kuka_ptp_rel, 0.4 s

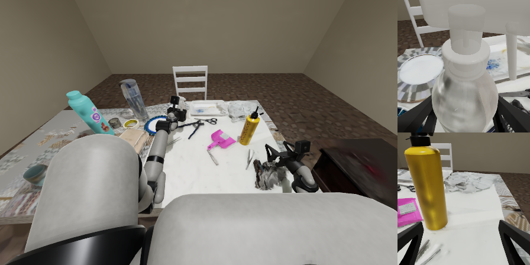R joints 55 23 34 -147 28 7 -24, 409 -291 113, 98 18 -8, 18 -98 0, 90. L joints -5 10 -1 -99 7 27 -15, 695 174 105, 91 -27 -30, -28 -96 0, 57. Torso joints 603. Base. Camera 66 61 557, 69 1 -72, 0 -100 -1

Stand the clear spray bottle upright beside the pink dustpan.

L: PTP_REL {A1 0.20, A2 -2.55, A3 -7.75, A4 -1.35, A5 -1.77, A6 1.22, A7 1.61}
L: GRIP(50.5)
